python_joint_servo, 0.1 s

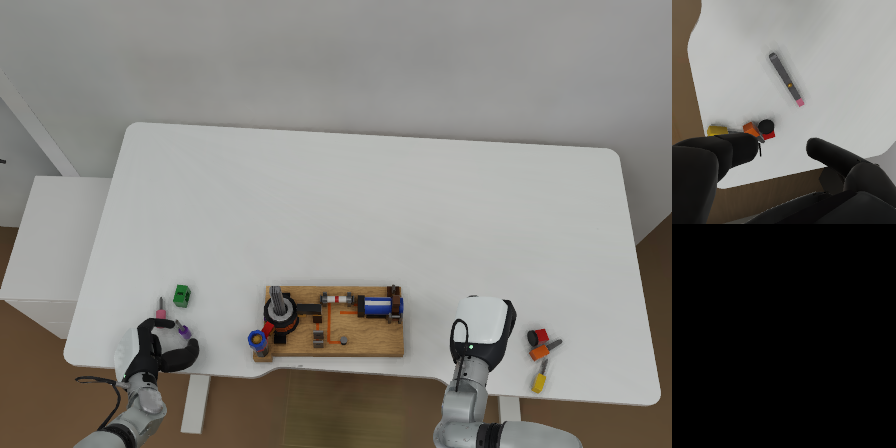R joints -40 -80 89 -51 -26 90 1, 311 -292 171, 31 -40 -87, 95 8 30, 36, tips -10 85 193, -12 139 196, -17 98 120, -37 101 116, -58 103 121. L joints -32 82 -90 4 -65 -3 38, 342 284 33, 56 -43 -71, 62 78 2, 46, tips -6 72 201, -4 134 206, 5 92 124, 26 97 121, 46 101 126. Camera -3 -30 1193, 45 0 -89, 0 -100 0
right.servo_j([-0.705, -1.397, 1.558, -0.887, -0.447, 1.574, 0.021])
right.gripper.move(0.036)
right.move_thumb(-0.010, 0.085, 0.193)
right.move_index(-0.012, 0.139, 0.196)
right.move_middle(-0.017, 0.098, 0.120)
right.move_ring(-0.037, 0.101, 0.116)
right.move_little(-0.058, 0.103, 0.121)
left.servo_j([-0.565, 1.436, -1.578, 0.077, -1.130, -0.059, 0.657])
left.gripper.move(0.046)
left.move_thumb(-0.006, 0.072, 0.201)
left.move_index(-0.004, 0.134, 0.206)
left.move_middle(0.005, 0.092, 0.124)
left.move_ring(0.026, 0.097, 0.121)
left.move_little(0.046, 0.101, 0.126)

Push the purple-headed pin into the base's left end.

right.gripper.move(0.040)
right.move_index(-0.012, 0.138, 0.196)
left.servo_j([-0.567, 1.381, -1.574, 0.132, -1.140, -0.057, 0.660])
left.gripper.move(0.044)
